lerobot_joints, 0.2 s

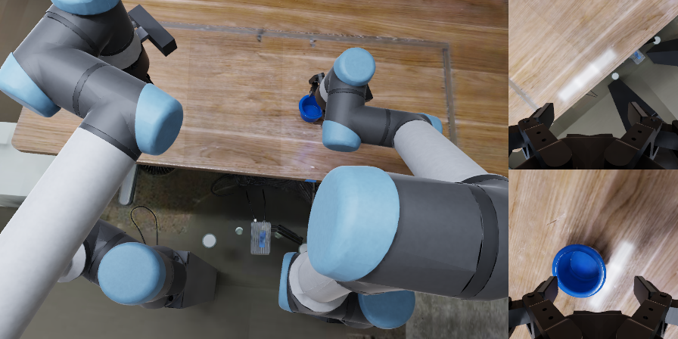R joints -184 -83 131 -147 -85 61, 466 -129 81, 18 8 -98, -89 -42 -19, 85. L joints -203 -117 115 -90 -89 19, 335 255 324, 4 0 -100, -67 -74 -2, 85. Camera -11 17 969, 31 1 -95, 9 -100 1
{"right_j1.pos": -184.4, "right_j2.pos": -83.2, "right_j3.pos": 130.7, "right_j4.pos": -147.4, "right_j5.pos": -84.8, "right_j6.pos": 61.2, "right_grip.pos": 100, "left_j1.pos": -203.4, "left_j2.pos": -117.0, "left_j3.pos": 115.0, "left_j4.pos": -89.8, "left_j5.pos": -89.3, "left_j6.pos": 18.6, "left_grip.pos": 100}

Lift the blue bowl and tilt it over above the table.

{"right_j1.pos": -184.3, "right_j2.pos": -82.9, "right_j3.pos": 131.0, "right_j4.pos": -147.6, "right_j5.pos": -84.6, "right_j6.pos": 61.3, "right_grip.pos": 100, "left_j1.pos": -203.4, "left_j2.pos": -117.0, "left_j3.pos": 115.0, "left_j4.pos": -89.8, "left_j5.pos": -89.3, "left_j6.pos": 18.6, "left_grip.pos": 100}
